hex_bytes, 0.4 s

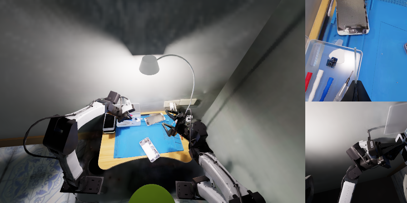R 91 590 353, -75 6 66, -11 97 -21, 98. L -128 740 442, 63 77 10, 31 -13 -94, 2. Camera 844, 2 78 62, 100 -3 0

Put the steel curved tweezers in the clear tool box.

7FE7F880080080080000074C7378C98E272FA47FFF
